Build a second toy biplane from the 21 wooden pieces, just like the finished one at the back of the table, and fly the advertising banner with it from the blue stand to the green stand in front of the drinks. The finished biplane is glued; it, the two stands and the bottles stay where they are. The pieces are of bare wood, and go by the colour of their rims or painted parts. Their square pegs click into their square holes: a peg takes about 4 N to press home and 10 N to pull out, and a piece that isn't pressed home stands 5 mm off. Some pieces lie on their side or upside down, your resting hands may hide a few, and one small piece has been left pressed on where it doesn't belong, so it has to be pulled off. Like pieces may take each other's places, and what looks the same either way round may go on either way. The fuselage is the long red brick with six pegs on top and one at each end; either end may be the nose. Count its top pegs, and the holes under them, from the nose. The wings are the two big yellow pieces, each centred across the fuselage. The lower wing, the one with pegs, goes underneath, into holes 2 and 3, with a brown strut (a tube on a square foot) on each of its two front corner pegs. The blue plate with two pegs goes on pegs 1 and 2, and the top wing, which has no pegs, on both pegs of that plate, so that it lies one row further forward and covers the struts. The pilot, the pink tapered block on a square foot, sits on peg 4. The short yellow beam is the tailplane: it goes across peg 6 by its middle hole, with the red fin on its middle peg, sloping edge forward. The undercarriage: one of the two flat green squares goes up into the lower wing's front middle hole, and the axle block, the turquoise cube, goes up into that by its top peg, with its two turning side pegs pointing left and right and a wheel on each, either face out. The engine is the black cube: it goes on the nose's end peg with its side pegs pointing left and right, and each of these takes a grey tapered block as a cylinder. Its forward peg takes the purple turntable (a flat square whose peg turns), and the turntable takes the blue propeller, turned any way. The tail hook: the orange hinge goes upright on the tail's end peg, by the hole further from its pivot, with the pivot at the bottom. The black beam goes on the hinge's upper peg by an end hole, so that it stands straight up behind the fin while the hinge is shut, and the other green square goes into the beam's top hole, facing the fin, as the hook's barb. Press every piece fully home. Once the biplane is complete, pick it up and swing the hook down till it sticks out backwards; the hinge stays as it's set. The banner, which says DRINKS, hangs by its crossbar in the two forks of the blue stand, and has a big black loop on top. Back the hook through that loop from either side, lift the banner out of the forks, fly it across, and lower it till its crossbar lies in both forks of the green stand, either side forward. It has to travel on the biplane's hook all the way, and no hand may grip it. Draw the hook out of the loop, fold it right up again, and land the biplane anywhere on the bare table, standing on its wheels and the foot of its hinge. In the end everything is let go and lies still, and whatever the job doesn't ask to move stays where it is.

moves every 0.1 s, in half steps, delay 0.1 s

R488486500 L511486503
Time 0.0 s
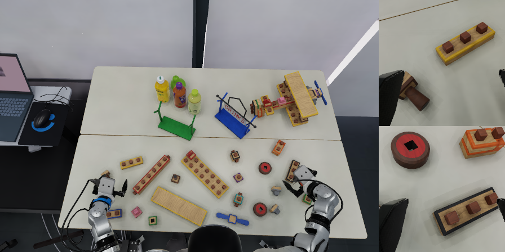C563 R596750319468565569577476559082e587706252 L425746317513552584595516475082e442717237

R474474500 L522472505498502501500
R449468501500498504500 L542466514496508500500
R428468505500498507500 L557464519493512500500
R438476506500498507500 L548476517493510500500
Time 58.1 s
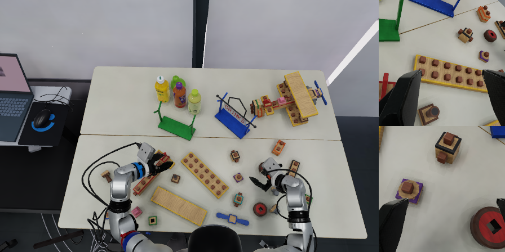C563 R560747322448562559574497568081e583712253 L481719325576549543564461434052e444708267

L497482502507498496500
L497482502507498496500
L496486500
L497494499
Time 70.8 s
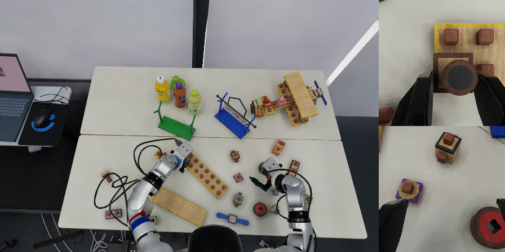C563 R560747322448562559574497568081e583712253 L493756335535588532568499427031e459701283

L497512499
L496512498
L495514496
L494518494498500504490
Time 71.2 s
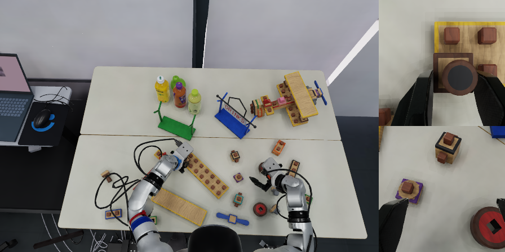C563 R560747322448562559574497568081e583712253 L493757335535588531568499427031e459701283

L494520490496500505490
L492520491496500505490
L495520491495500503490
L495518491
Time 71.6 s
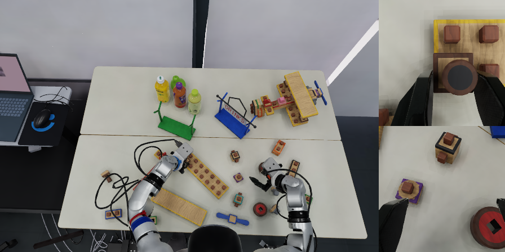C563 R560747322448562559574497568081e583712253 L493758335535588531568499427031e459702283

L495516491
L497516492
L495516491
L495516491
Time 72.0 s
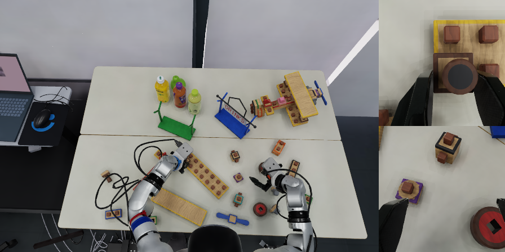C563 R560747322448562559574497568081e583712253 L493759335535588531568498426031e459702283

L497516492
L495516491
L496516490
L497508495
L497502499498500501490
L497504499498500501514
L496504498498498501507
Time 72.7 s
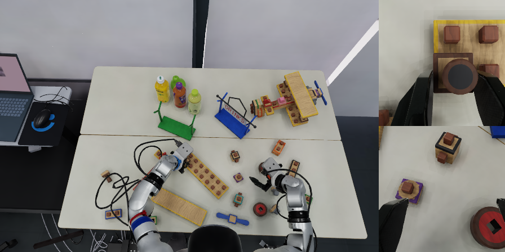C563 R560747322448562559574497568081e583712253 L493759335535589530568498426032e460702283

L496504500
hold
hold
hold
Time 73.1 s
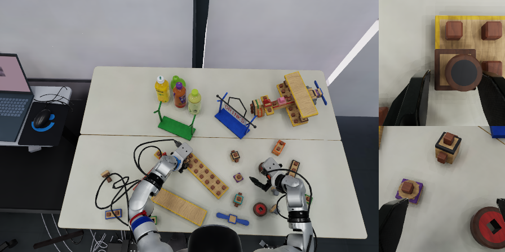C563 R560747322448562559574497568081e583712253 L492759334535589530568498427038e459702283

hold
L500490500
L499480498
L494460494
L492446495
L480430487504494500500
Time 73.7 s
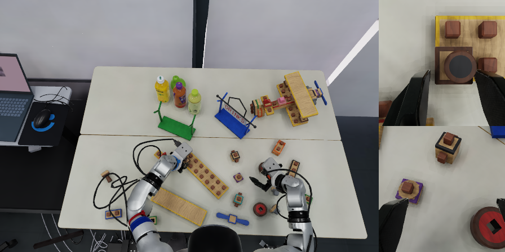C563 R560747322448562559574497568081e583712253 L491756334534589530568498427038e457700282

L473422479508490497500
L456420471515478498516
L449428463518470496516
L443436465523466495509
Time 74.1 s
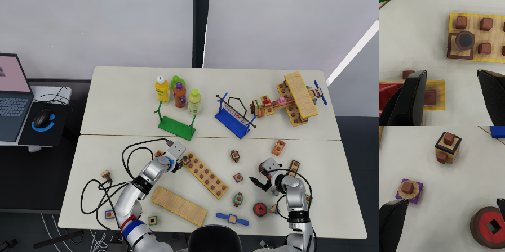C563 R560747322448562559574497568081e583712253 L484745330530588538575503434048e449697278

L440440471525466494500
L459454483520476495500
L453462484520476495500
L445468483523470495500
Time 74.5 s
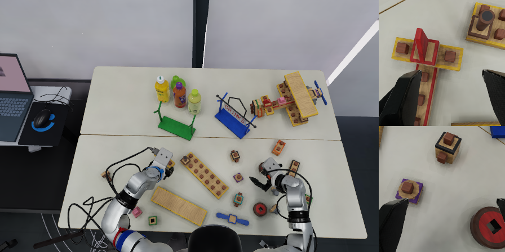C563 R560747322448562559574497568081e583712253 L475738326523583550585508448053e441699269

L448474485520474497500
L453470489521476496500
L438476487521472496500
L445482487518476498500e484504447
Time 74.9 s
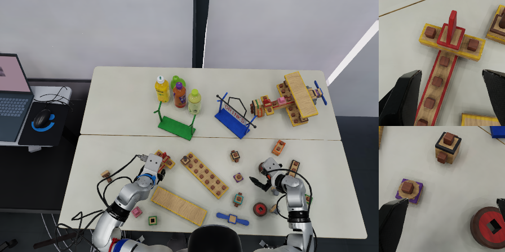C563 R560747322448562559574497568081e583712253 L465736322514577562593511465053e436699258

L446476493524474497500e489510448
L435480493527470498500
L436486492520474502500
L438480498524472501500
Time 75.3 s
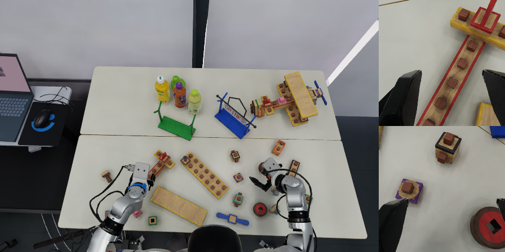C563 R560747322448562559574497568081e583712253 L455737318505572570598510482053e433700247

L430490494524470501500
L437498489520474502500
L435494493523474502500
L431502491523470502500
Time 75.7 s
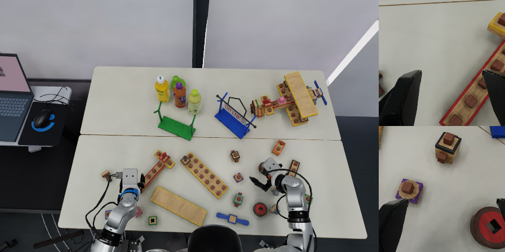C563 R560747322448562559574497568081e583712253 L444737317493563577599511500053e434703239

L443506491515476502500
L436510492517474504500
L430518489518470503500
L443518488515474502500
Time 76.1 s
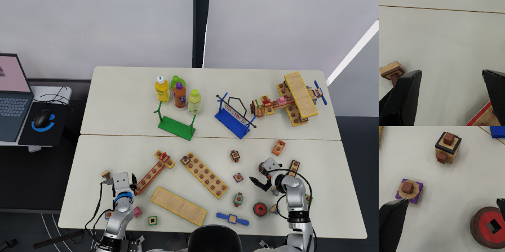C563 R560747322448562559574497568081e583712253 L434738317480555581598509518053e436708234

L444522492514474503500
L439530493515472502500
L450528491511478503500
L456526494512480504500
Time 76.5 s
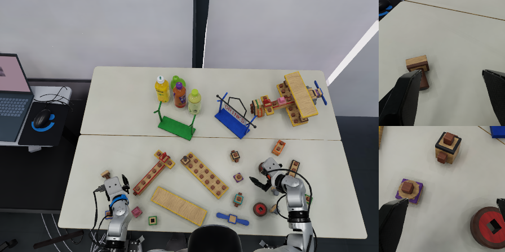C563 R560747322448562559574497568081e583712253 L424743316466547581593506536053e440714232

L461524498512480504500
L461532498513478502500
L472522496507486503500
L478520499504490502500
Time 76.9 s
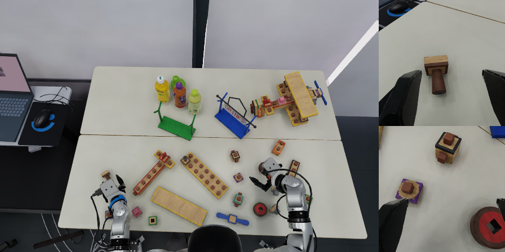C563 R560747322448562559574497568081e583712253 L417747317455541580587502548053e444718234

L482518502504492502500
L485520502504492502500
L488516500502494503500
L491514501502496503500
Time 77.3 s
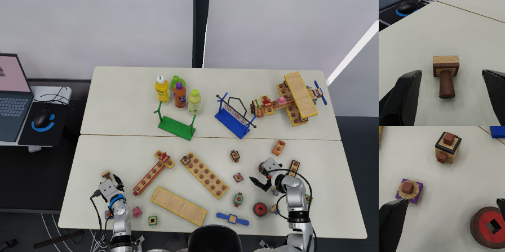C563 R560747322448562559574497568081e583712253 L414750318450538578584500554053e446721236

L491514501501496502500
L491514501501496502500
L494512501
L497508499
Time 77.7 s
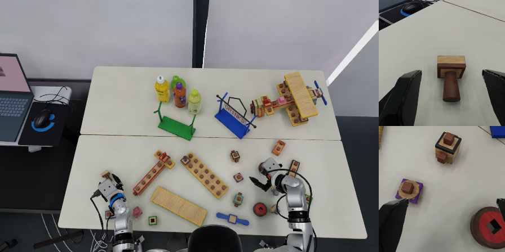C563 R560747322448562559574497568081e583712253 L412752318447537576582499557053e447722238

L501504497
hold
L503502498
L503502498
hold
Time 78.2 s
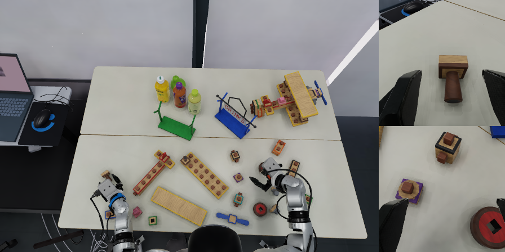C563 R560747322448562559574497568081e583712253 L412752319446536576582499558053e447723239

hold
hold
hold
hold
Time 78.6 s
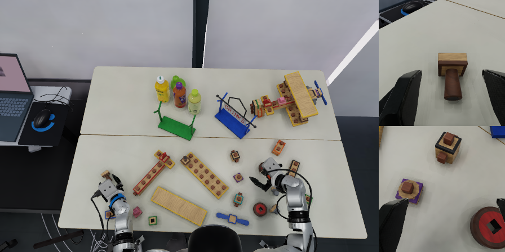C563 R560747322448562559574497568081e583712253 L412753318447537577582500557053e448723239

hold
L494508509
L488518519
L481526523
L485530518
L490528514
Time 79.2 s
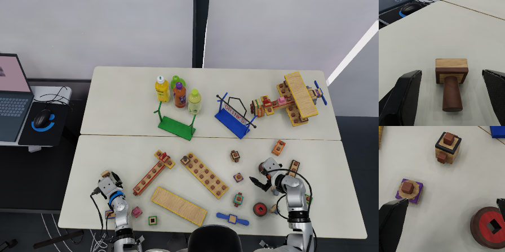C563 R560747322448562559574497568081e583712253 L410754321447535577583500556053e448723242

L495520508
L495516508
L496514509
L498514513
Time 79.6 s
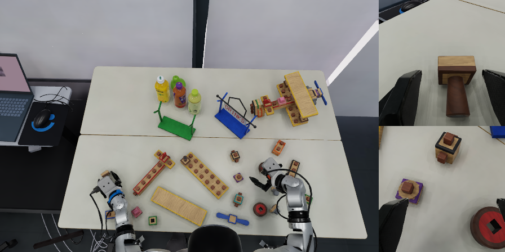C563 R560747322448562559574497568081e583712253 L408757323447536577582501557053e449723246

L497516511
L497518511
L498514508
L503510505500500500464
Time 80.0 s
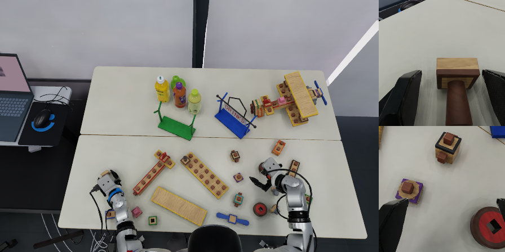C563 R560747322448562559574497568081e583712253 L407759325447536577582501557053e450723249

L505504504500502500464
L506502506502502499477
L505502504502502499486
L505502504500500500486
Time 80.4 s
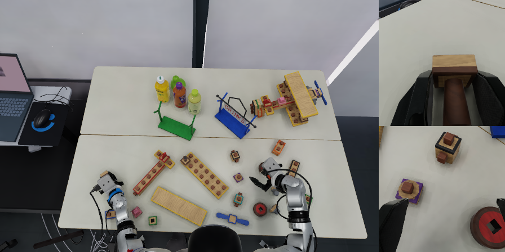C563 R560747322448562559574497568081e583712253 L407760325447536577582501557031e450723250

L505502504500500500486
L504502502
hold
hold
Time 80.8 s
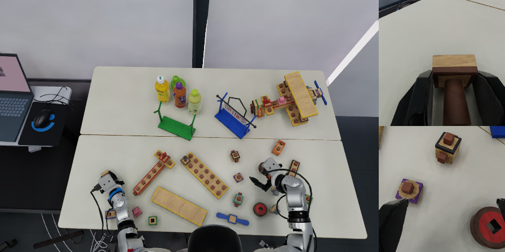C563 R560747322448562559574497568081e583712253 L408760326447535577583501556031e450724251

hold
L507482496
L512462493501500502490
L528436492
L540418492
L560416491506504501490
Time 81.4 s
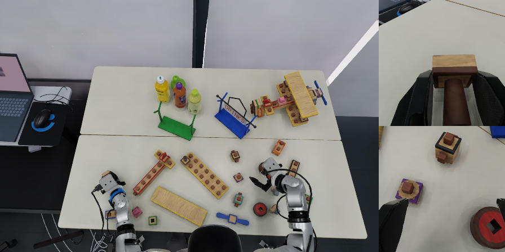C563 R560747322448562559574497568081e583712253 L411754324447536577583502556031e448723245

L574420490507510503490
L570434492509524511490
L562446494511534514490
L555460494512538516490
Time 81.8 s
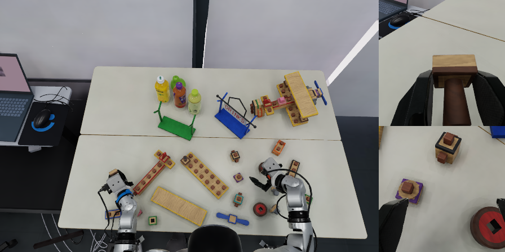C563 R560747322448562559574497568081e583712253 L422744322452533581586503550031e446722238

L555460497514540519490
L552464496514540519490
L552466496515542521490
L551470495515542521490
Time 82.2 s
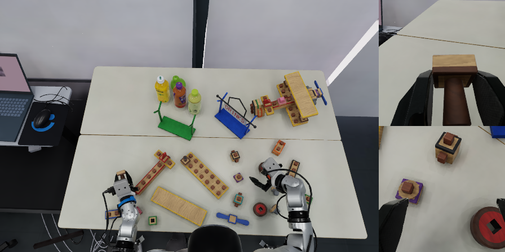C563 R560747322448562559574497568081e583712253 L431739321468524592595509530031e445719232

L551472495514540522490
L547476492514540522490
L547480492511540521490
L546482490511540521490
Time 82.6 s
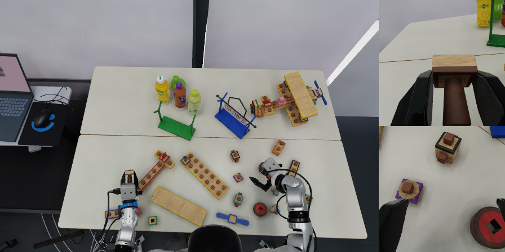C563 R560747322448562559574497568081e583712253 L441734321493513599598520505031e443716229

L546484490512538523490e500498496
L545486489514538522490e501500497
L545488489514538522490
L543484490515538524490
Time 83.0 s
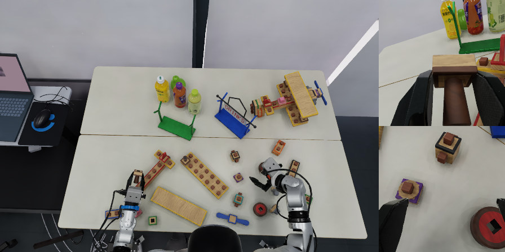C563 R560747322448562559574497568081e583712253 L450732319515506599593532484031e443716228

L545488489513538525490
L543490490513536525490
L543492490512536523490
L542494488513536525490
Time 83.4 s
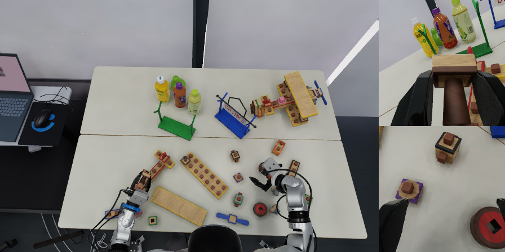C563 R560747322448562559574497568081e583712253 L459730318537502593582546466031e442716231

L541494486513536525490
L539496487513536525490
L540496489511536526490
L539498487511534526490
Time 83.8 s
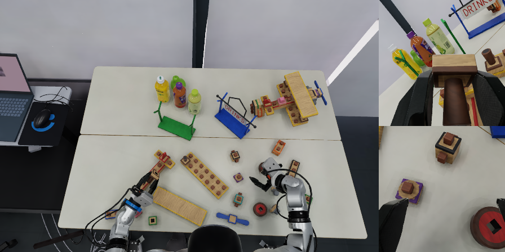C563 R560747322448562559574497568081e583712253 L468729317557502582565560453031e441716235

L539498487512534528490
L538500489514534527490
L536500490514532527490
L535502488514532527490
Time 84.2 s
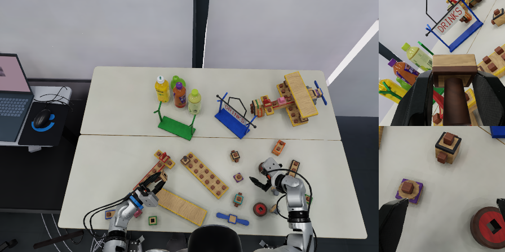C563 R560747322448562559574497568081e583712253 L476728315573506568543573447031e440715241

L535502488514532527490
L536502490515532528490
L536504490515530528490
L536504490515530528490
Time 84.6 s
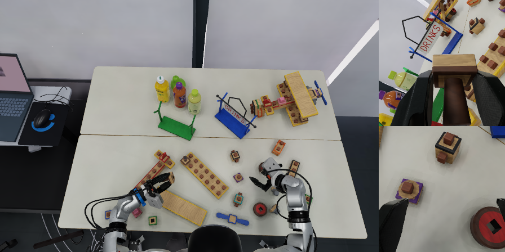C563 R560747322448562559574497568081e583712253 L484729313584513553519583448031e441715247

L533504489515528528490
L531504490516528530490
L532504492518528529490
L532502492518528529490
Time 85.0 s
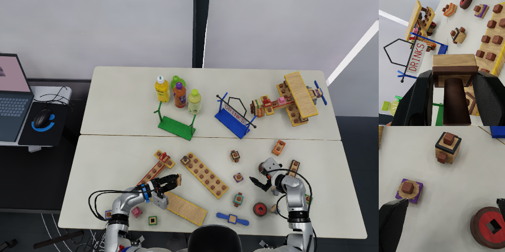C563 R560747322448562559574497568081e583712253 L491730312589524539495589456031e441714253

L534504491518528529490
L534506491518528529490
L534504493520526528490
L522502494513516518490
